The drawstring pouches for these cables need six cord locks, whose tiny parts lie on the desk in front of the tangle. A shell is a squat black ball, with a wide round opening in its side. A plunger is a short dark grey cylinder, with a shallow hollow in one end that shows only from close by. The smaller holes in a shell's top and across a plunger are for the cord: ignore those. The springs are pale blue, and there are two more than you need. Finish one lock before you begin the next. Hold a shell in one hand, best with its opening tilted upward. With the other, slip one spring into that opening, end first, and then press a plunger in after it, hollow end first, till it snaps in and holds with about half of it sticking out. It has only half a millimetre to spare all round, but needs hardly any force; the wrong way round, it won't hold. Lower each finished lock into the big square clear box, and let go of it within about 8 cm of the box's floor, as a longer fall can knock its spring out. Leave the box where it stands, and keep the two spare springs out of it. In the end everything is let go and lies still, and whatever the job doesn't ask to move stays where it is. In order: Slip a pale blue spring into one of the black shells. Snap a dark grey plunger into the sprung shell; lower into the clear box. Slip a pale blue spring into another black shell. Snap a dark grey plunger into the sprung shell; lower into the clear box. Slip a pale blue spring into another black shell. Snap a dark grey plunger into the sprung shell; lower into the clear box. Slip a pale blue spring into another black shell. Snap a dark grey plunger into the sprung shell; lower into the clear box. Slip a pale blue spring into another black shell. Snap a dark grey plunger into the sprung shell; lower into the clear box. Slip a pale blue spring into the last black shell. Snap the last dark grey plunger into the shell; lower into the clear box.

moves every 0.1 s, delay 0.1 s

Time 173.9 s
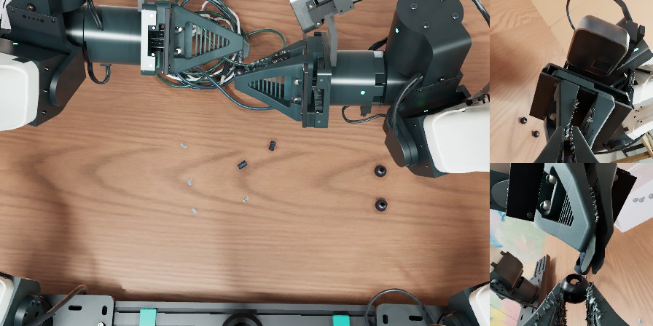C571 R493622314400503505505561579014 L492613321599510496506417444006

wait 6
L500499500489498500500
L500499499478497500500
L500501499475497500500
L500503498477497500500
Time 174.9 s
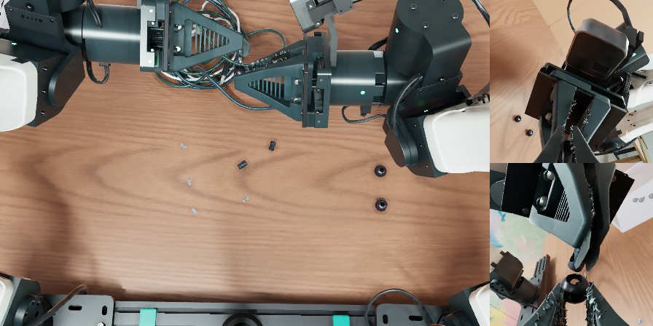C571 R493622314400503505505561579014 L492612321600509497507412452006

L501504498484498500500
L500505498490498500500
L500506498494499500500
L499508497495499501500
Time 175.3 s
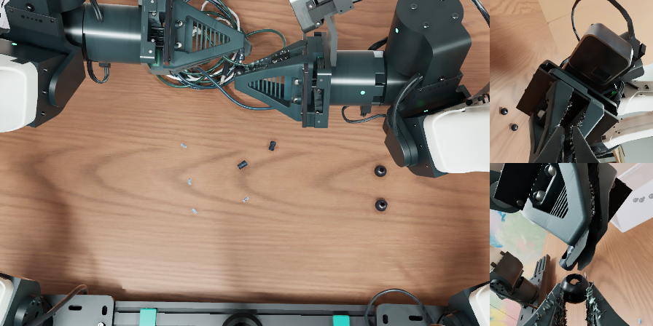C571 R493622314400503505505561579014 L492612321600508497507407464006

L499510496496499501500
L499510496496499501500
L499510496496499501500
L500509497497499501500
